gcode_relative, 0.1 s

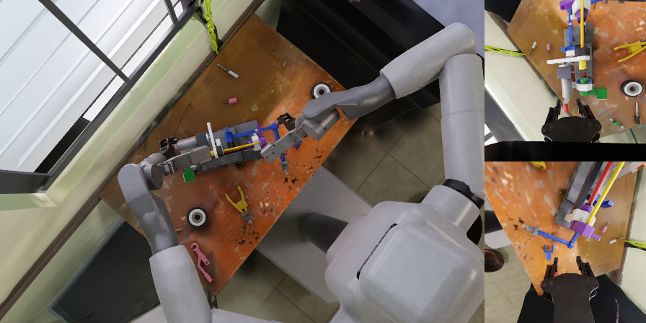R 365 -149 118, 21 7 -98, 97 -14 20, 47. L 570 102 180, 8 -37 -92, -77 57 -30, 39. Camera 368 78 1330, 3 -6 -100, -78 -62 1

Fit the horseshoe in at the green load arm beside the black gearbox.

T1 G91 G1 X-8.3 Y-1.9 Z-10.8 A-0.7 B2.1 C-1.3 S47.3
T2 G91 G1 X0.0 Y0.0 Z0.0 A0.0 B0.0 C0.0 S39.9
